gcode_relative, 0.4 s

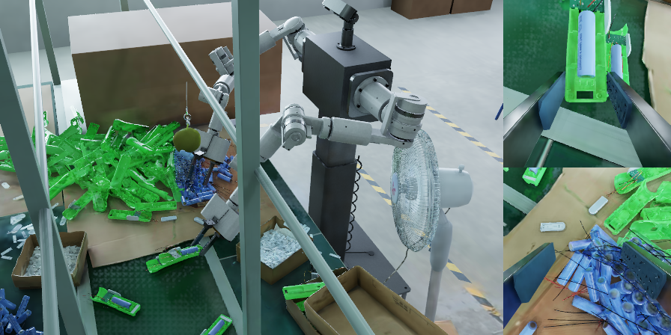R 546 -77 115, 47 33 -81, 56 -83 -1, 72. L 627 230 50, 72 16 -68, 31 -95 10, 41. Camera 912 1537 1289, -28 -78 -56, -94 34 0

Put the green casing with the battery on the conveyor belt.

T1 G91 G1 X0.0 Y0.0 Z0.0 A0.0 B0.0 C0.0 S72.1
T2 G91 G1 X2.3 Y7.4 Z-14.4 A-1.1 B2.6 C-2.5 S0.0
